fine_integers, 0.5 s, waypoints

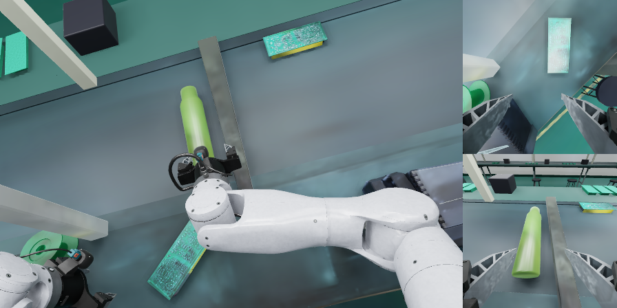R 483 68 112, 80 1 -60, 2 -100 0, 82. L 231 344 162, 6 -6 -100, -73 -68 0, 81. Camera 141 -47 857, 39 8 -92, -21 -96 -17
48299,6793,11203,-28059,-334,-14003,8190,23134,34430,16175,28480,-12358,1227,8145

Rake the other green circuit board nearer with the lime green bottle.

47436,9285,10089,-28050,-330,-13971,8190,23160,34390,16168,28481,-12313,1260,8258
